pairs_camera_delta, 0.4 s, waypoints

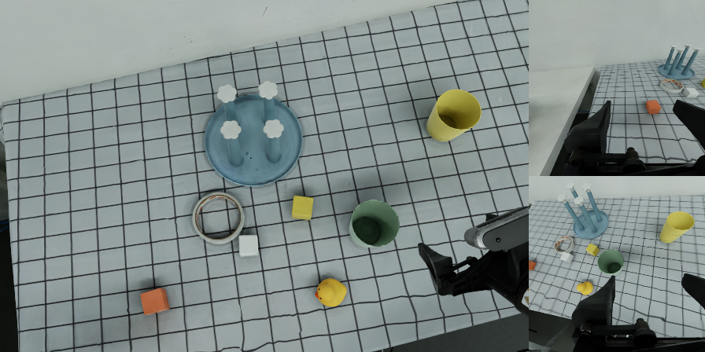R 271 85 609, -26 -32 91, 92 -36 14, 100. L -236 274 573, -22 -78 58, 98 -18 12, 100. Camera 778, -3 -28 -96

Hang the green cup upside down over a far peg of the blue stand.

R: position x=-74 y=-5 z=+36 rotation rx=-10.3 ry=+5.6 rz=-19.8
